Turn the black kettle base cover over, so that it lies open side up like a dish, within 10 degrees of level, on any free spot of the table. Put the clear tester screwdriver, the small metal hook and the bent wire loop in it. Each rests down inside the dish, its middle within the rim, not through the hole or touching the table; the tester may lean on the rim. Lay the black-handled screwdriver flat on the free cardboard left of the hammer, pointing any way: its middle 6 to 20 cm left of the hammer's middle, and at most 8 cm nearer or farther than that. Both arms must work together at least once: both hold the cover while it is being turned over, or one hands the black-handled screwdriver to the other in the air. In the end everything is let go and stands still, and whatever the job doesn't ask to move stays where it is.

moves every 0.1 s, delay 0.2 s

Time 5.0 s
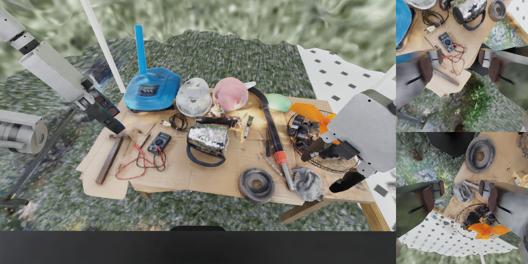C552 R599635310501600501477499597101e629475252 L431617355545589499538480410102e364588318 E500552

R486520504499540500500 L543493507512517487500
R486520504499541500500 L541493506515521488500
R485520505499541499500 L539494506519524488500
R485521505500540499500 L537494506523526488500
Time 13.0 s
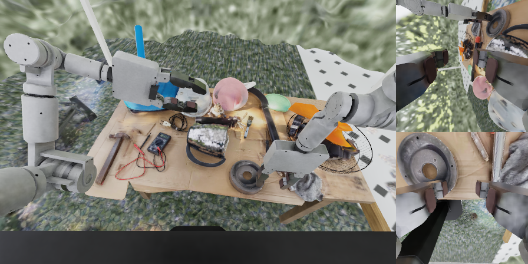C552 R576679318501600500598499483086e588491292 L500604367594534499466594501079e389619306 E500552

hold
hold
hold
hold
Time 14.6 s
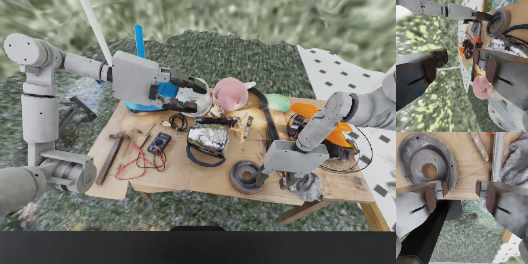C552 R576679318501600500598499483086e588491292 L500604367594534499466594501079e389619306 E500552

L500500500500500500505
hold
hold
hold
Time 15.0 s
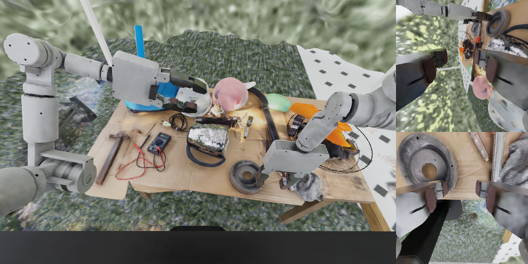C552 R576679318501600500598499483086e588491292 L500604367594534499466594501082e389619306 E500552

hold
hold
L500500500500500500505
L500500500500500500505
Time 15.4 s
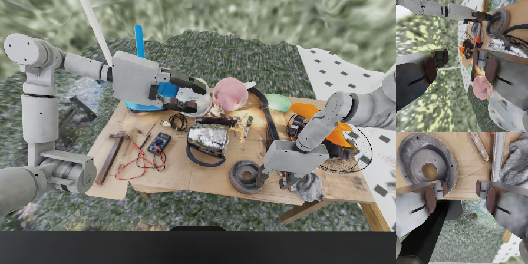C552 R576679318501600500598499483086e588491292 L500604367594534499466594501077e389619306 E500552

hold
R496500505
R492499510
R486498519
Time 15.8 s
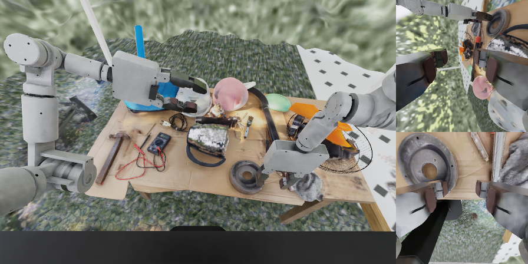C552 R576679319501600500598499483086e588491292 L500604367594534499466594501080e389619306 E500552

R481498525 L500500500500500500505
R485498521 L500500500500500500506
R490499514e497505504
R495500506e502503504
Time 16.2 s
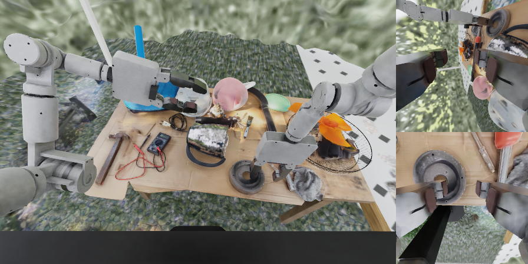C552 R570678327500600500599500483086e582493293 L500604367594534499466594501082e389619306 E500552

R498500501
hold
L500500500500500500505
L500500500500500500505
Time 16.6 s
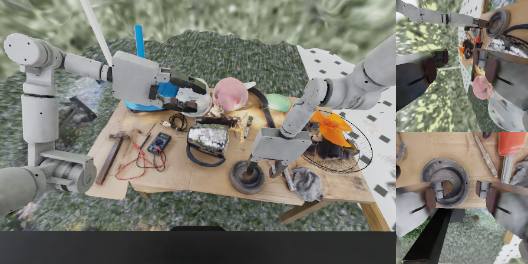C552 R568678330501600501598499483086e581494294 L500604367594534499466594501077e389619306 E500552

hold
hold
hold
hold
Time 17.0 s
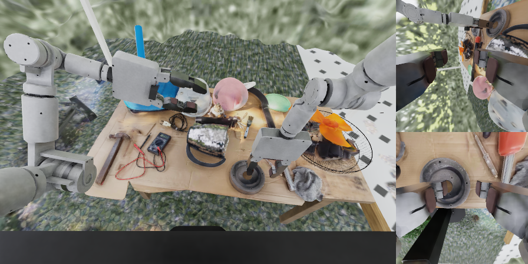C552 R568678330501600501598499483086e581494294 L500604367594534499466594501078e389619306 E500552

L500500500500500500505
L500500500500500500505
hold
hold
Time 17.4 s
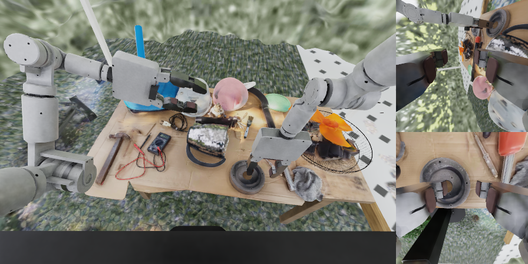C552 R568678330501600501598499483086e581494294 L500604367594534499466594501083e389619306 E500552

hold
hold
L500500500500500500505
L500500500500500500505
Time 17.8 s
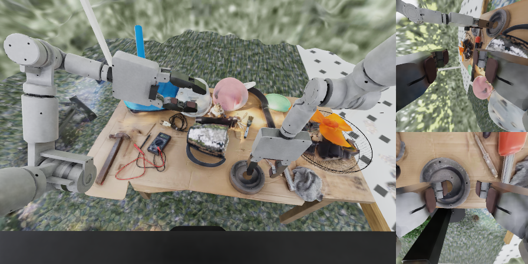C552 R568678330501600501598499483086e581494294 L500604367594534499466594501077e389619306 E500552

hold
hold
hold
hold
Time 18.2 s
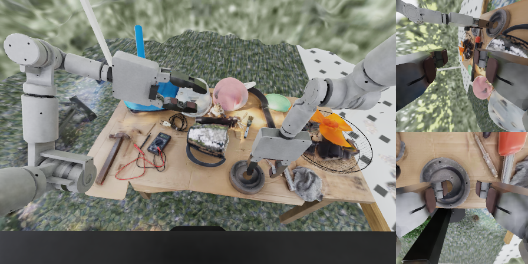C552 R568678330501600501598499483086e581494294 L500604367594534499466594501080e389619306 E500552

L500500500500500500505
L500500500500500500506
hold
hold
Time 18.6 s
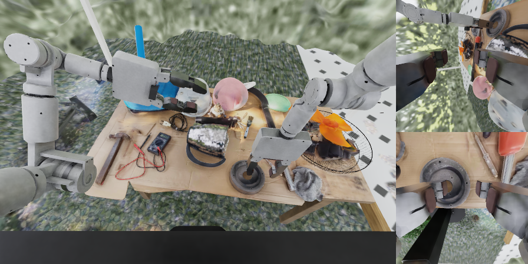C552 R568678330501600501598499483086e581494294 L500604367594534499466594501083e389619306 E500552

hold
hold
hold
L500500500500500500505
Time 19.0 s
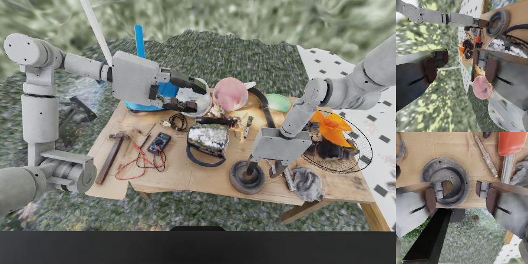C552 R568678330501600501598499483086e581494294 L500604367594534499466594501077e389619306 E500552

hold
hold
hold
hold
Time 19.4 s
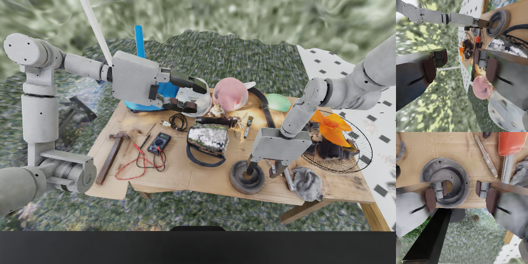C552 R568678330501600501598499483086e581494294 L500604367594534499466594501081e389619306 E500552

hold
L500500500500500500505
hold
hold
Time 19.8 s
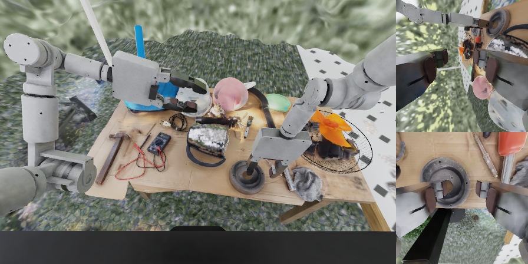C552 R568678330501600501598499483086e581494294 L500604367594534499466594501082e389619306 E500552

hold
hold
hold
L500500500500500500505
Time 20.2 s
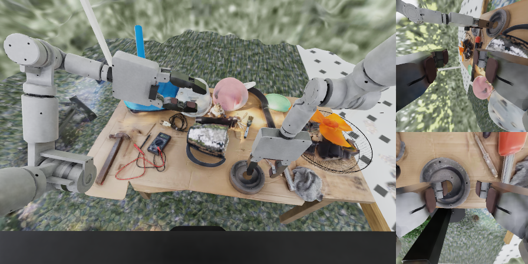C552 R568678330501600501598499483086e581494294 L500604367594534499466594501077e389619306 E500552

L500500500500500500505
hold
hold
hold
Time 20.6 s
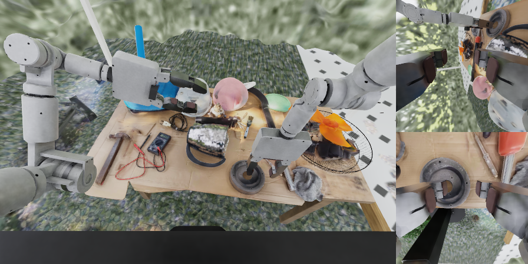C552 R568678330501600501598499483086e581494294 L500604367594534499466594501080e389619306 E500552

hold
L500500500500500500505
hold
hold
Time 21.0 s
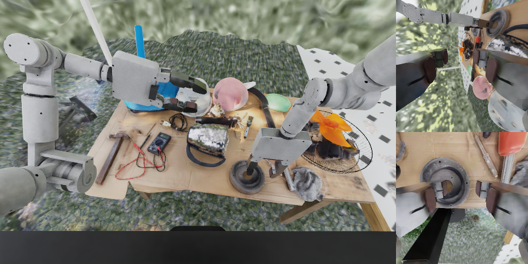C552 R568678330501600501598499483086e581494294 L500604367594534499466594501081e389619306 E500552

hold
R500501500
R500502499
R500502499 L500500500500500500505
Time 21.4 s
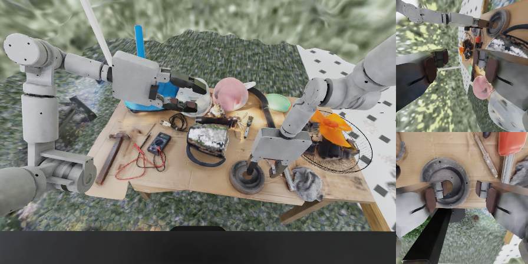C552 R568678330501600500598499483086e581494294 L500604367594534499466594501077e389619306 E500552

R500502499 L500500500500500500505
R500503499
R499503499e507502504
Re508501504
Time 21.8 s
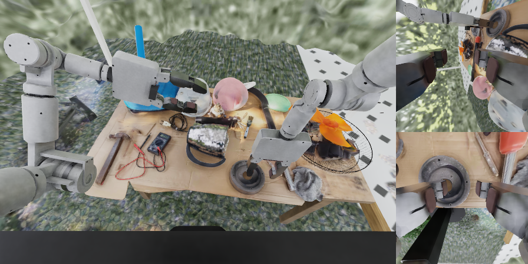C552 R568679329501600500598499483086e582495294 L500604367594534499466594501082e389619306 E500552

R499501499
R500502499
R500502499 L500500500500500500505
R500502499
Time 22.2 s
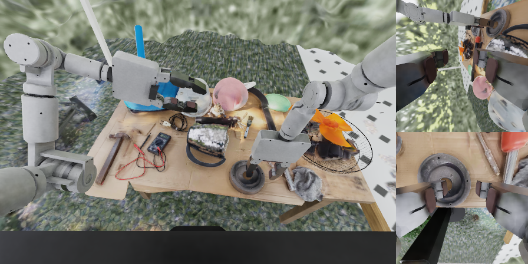C552 R568679329501600500599499483086e583495296 L500604367594534499466594501079e389619306 E500552

R500503499
R500503499
R499502499
R499502499 L500500500500500500505
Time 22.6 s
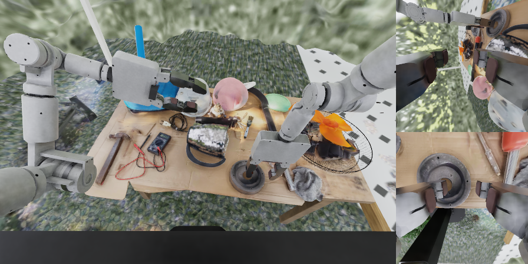C552 R568680329501600500599499483086e583496296 L500604367594534499466594501078e389619306 E500552

R500502499e507502504 L500500500500500500505
R500502499e508502505
R499503500
R500503500
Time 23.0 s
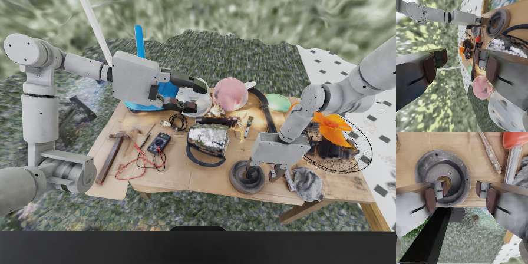C552 R568681327501600500599499483086e584496297 L500604367594534499466594501082e389619306 E500552

R500502500
R500502500 L500500500500500500505
R500502499 L500500500500500500506
R500502500
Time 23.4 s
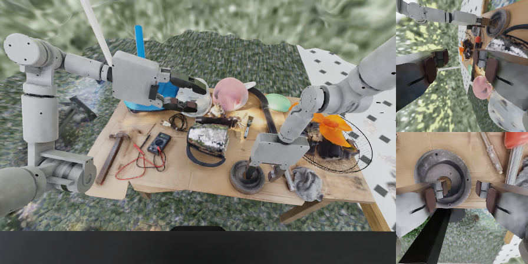C552 R567682328501600500599499483086e585497298 L500604367594534499466594501079e389619306 E500552

R500502500
R500503500
R500503500
R500503500
